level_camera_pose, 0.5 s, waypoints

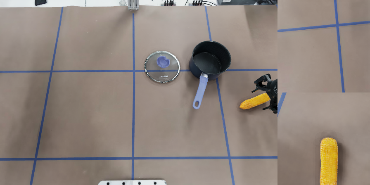R 487 697 220, 0 100 0, 35 0 -94, 74. L -880 575 233, -3 100 -1, 100 3 -7, 88. Camera 784, 0 94 34, 100 0 0
R622674305500600500535500406074 L280644308497600499600503493088

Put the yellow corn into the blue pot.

R626687306499600500533500406074
